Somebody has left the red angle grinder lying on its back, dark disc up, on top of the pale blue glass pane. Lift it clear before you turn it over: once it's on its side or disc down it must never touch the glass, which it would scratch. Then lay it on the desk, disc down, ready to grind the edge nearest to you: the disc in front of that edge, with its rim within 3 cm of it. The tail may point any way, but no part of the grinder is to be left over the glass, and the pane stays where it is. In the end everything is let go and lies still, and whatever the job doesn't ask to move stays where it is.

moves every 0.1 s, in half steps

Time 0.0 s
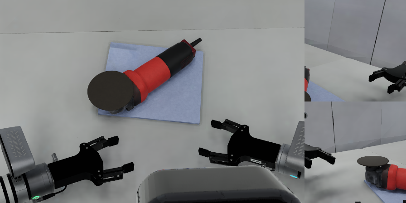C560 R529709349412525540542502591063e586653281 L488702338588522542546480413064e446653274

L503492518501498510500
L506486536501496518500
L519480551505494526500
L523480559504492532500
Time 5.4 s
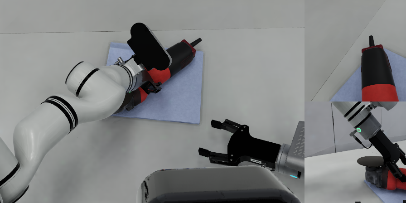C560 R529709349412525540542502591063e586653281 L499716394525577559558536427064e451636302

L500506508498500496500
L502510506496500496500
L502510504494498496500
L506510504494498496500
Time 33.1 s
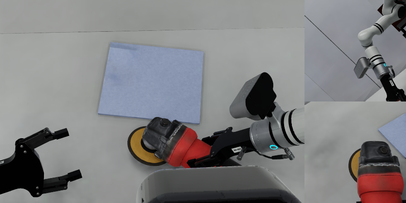C560 R525708339437576514548524584060e603645282 L471661320593505537522572434064e396610264

R497526520536496494490
R495524522532500496490e485526451
R495518522526502497490e482522459
R491510520518502501490
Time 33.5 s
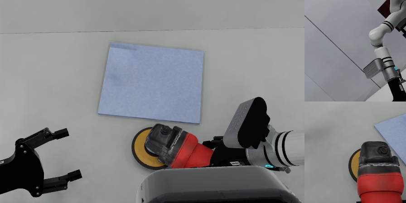C560 R526715340441577525546507589060e602649274 L471661320593505537522572434064e396610264

R489504517514502503490
R493502520512504503490
R495502520510504503490
R493500520510504503490
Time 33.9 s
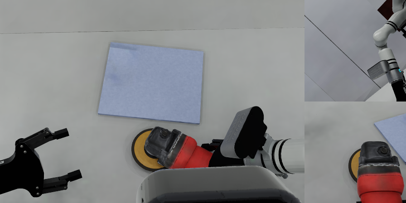C560 R526719340442576528545502589060e600650271 L471661320593505537522572434064e396610264

R493494520508504502490
R493492518506502504490
R493496520506502504490
R491496520506504504490
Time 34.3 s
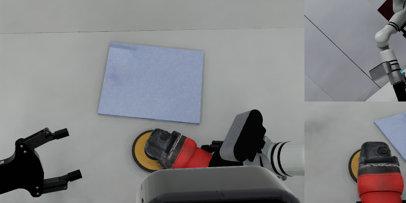C560 R525720341442576529545501589060e600651270 L471661320593505537522572434064e396610264

R491490520506504504490
R495490516
R497490514
R497490514
R497492514
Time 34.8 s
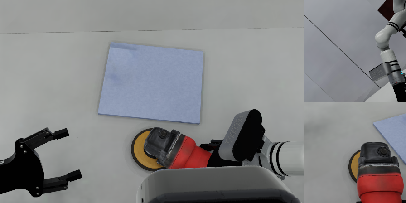C560 R525720341441575530546500589060e600651270 L471661320593505537522572434064e396610264

R497492512
R496492508
R496494506
R496494506
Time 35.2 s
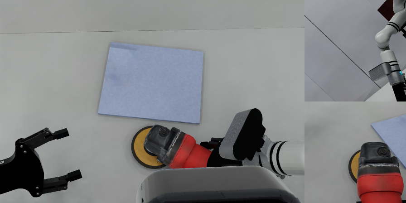C560 R525720342441575531546500589060e600651270 L471661320593505537522572434064e396610264

R498496504
R498496502
hold
hold
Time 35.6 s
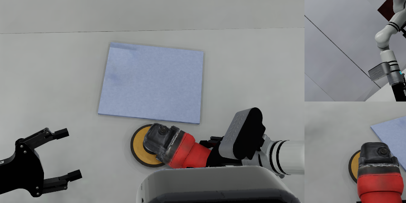C560 R525719343441574532547500588060e600651270 L471661320593505537522572434064e396610264

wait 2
R500504500
R500506500
R500510500
R500510500
R500510498
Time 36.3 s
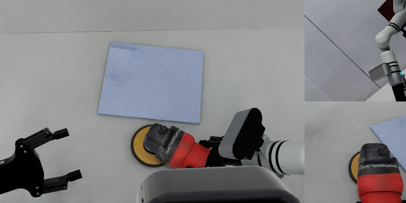C560 R524720343441574532547499588060e599651270 L471661320593505537522572434064e396610264

R500500500
R500500500
hold
hold
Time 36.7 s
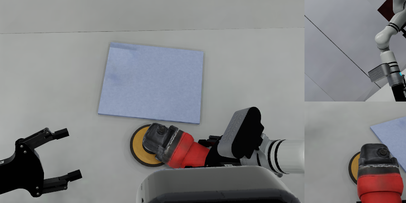C560 R524720343441574532547500588060e599651271 L471661320593505537522572434064e396610264

R502502500500500500514
hold
hold
R509514490
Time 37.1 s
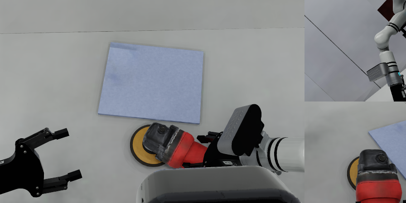C560 R523718345439572533547499588063e599651271 L471661320593505537522572434064e396610264

R509514490
R506510492
R506502494
R506494494
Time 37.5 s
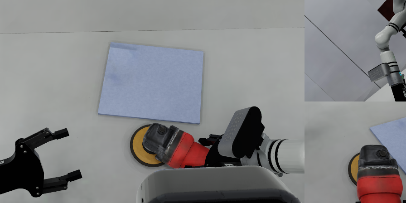C560 R524719343440574532547499588063e599651270 L471661320593505537522572434064e396610264

R510484495
R512480495
R516476493
R518470491
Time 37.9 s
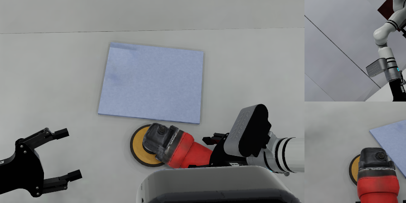C560 R526714342440573532547499588063e602650269 L471661320593505537522572434064e396610264

R527456487
R533444484
R537438480
R541436478
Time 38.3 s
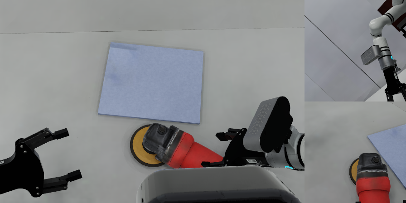C560 R531704340440573532547500588063e608647267 L471661320593505537522572434064e396610264

R527462487
R512490495
R500502496
hold
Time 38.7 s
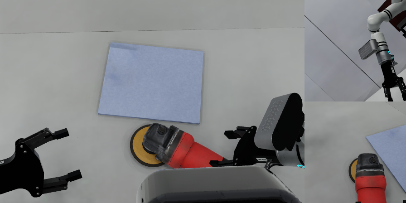C560 R535699338440574532547499588063e611645266 L471661320593505537522572434064e396610264

hold
hold
hold
hold
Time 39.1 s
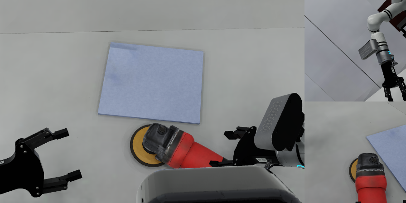C560 R535700338440574532547499588063e611645266 L471661320593505537522572434064e396610264

hold
hold
hold
hold
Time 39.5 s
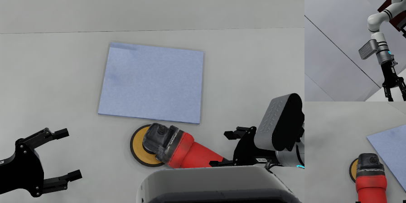C560 R534700338440574532547499588063e611645266 L471661320593505537522572434064e396610264

hold
hold
hold
hold
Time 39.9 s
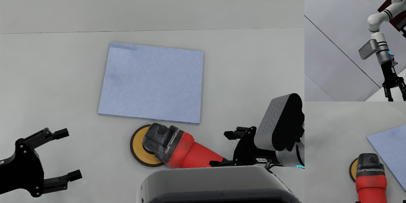C560 R534700338440574532547499588063e611645266 L471661320593505537522572434064e396610264

done
